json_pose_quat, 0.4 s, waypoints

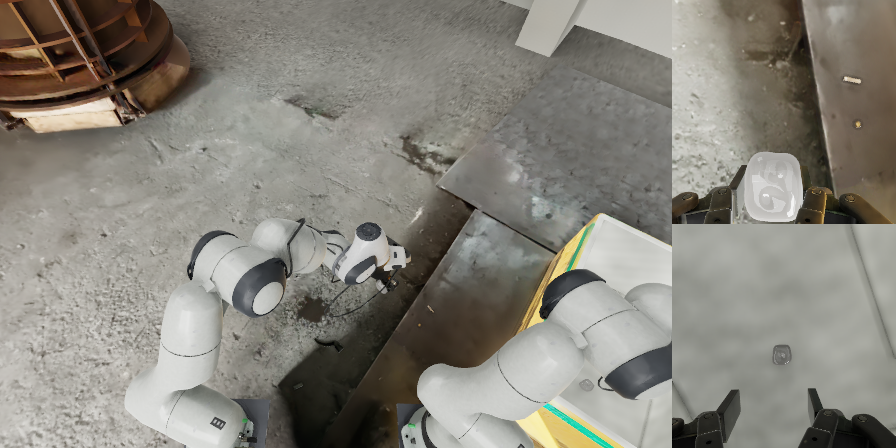R 163 -860 244, 1 1 -100, -83 -56 -1, 60. L 448 -180 180, 1 -26 -97, -70 -70 18, 44. Camera -111 -2 1353, 57 0 -82, 2 -100 2
{"right": {"position": [0.163, -0.860, 0.244], "rotation": [0.006, -0.882, 0.471, -0.004], "gripper": 0.060}, "left": {"position": [0.448, -0.180, 0.180], "rotation": [0.118, 0.919, -0.371, 0.052], "gripper": 0.044}}

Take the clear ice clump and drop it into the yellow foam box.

{"right": {"position": [0.176, -0.829, 0.374], "rotation": [0.010, -0.882, 0.471, 0.007]}, "left": {"position": [0.473, -0.259, 0.289], "rotation": [0.294, 0.898, -0.300, 0.131], "gripper": 0.005}}
